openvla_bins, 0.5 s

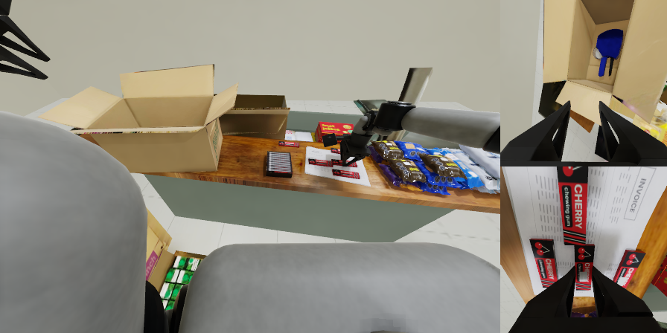R 360 -18 594, 0 69 72, 17 -71 68, 25. L -457 -220 339, 26 16 95, 19 96 -22, 46. Base. Camera 431, -1 -69 -72

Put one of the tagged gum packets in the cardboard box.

127 113 110 127 127 128 0 128 128 128 128 128 128 133 128 128 128
